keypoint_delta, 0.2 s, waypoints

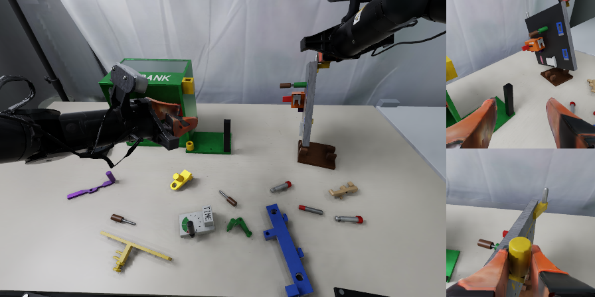R 231 164 467, 0 62 79, 100 -4 3, 20. L -84 242 344, 72 29 63, 66 0 -75, 50. Camera 481, 0 70 72, 100 0 0

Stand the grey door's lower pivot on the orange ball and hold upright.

R501496504521497502481498501 L500501500504498496498500503
